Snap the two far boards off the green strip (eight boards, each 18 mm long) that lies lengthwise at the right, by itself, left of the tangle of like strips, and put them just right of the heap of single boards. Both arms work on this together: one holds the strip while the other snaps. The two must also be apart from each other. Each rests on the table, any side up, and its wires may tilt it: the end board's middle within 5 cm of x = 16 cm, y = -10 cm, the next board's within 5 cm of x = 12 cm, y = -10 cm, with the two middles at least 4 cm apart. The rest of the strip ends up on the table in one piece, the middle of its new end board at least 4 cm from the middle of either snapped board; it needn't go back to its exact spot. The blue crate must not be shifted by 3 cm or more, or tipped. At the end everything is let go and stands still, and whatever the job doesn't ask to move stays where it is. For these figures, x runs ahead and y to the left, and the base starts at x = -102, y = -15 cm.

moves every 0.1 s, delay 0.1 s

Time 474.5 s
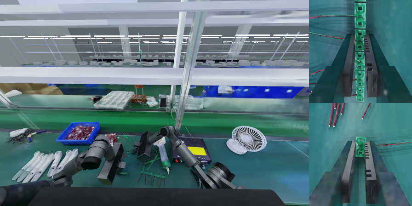C532 R463655334433574503505500600011e562615283 L449656305500600500494500400010e399621288 E500532

R501490500500500500514 L500491501500500500515
R502486501 L500488501e513502500
R507480503 L501483502500500498500e512500502
R511474505 L501479503500500495500
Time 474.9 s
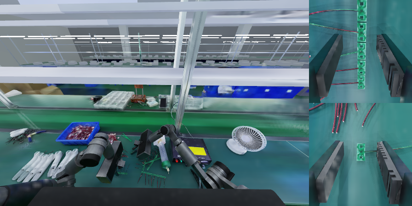C532 R463650334433574503504500600028e562614284 L449652305500600500494500400028e402620289 E500532

R516471507500500500540 L501479505500500494540
R519471508500500500540 L501480506500500494540
R519475508500501500532 L501484506500500494532
R518478508500501500519 L501487506500500494519e483489509
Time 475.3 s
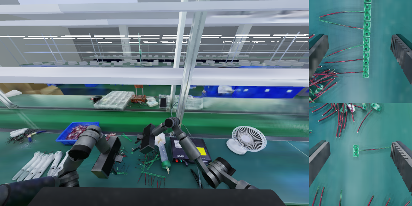C532 R469638336433574503504500600057e564611288 L450643307509600499495500400058e403619291 E500532

R514485506500500500506 L500491504500500495506e480488509
R509490504 L498494503
R504495502 L499497501
R501499501
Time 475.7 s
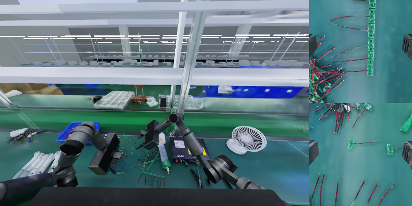C532 R474632338433574503504500600069e566610291 L450640308514599499494500400070e398616294 E500532

hold
hold
hold
hold
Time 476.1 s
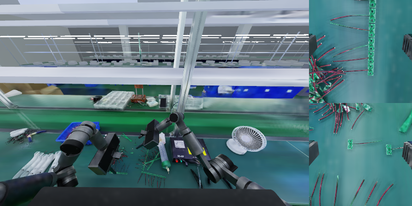C532 R474632338433574503504500600069e566610291 L450640308514599499494500400070e398616294 E500532

hold
hold
hold
hold
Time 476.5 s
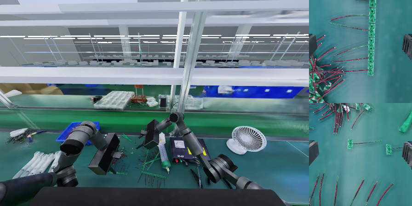C532 R474632338433574503505500600069e566610291 L450640308514599499494500400070e398616294 E500532

hold
hold
hold
hold
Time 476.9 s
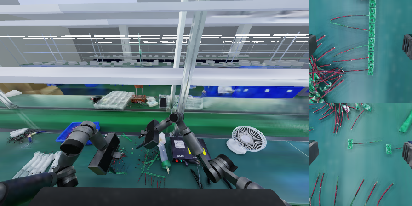C532 R474632338433574503505500600069e566610291 L450640308514599499494500400070e398616294 E500532

done
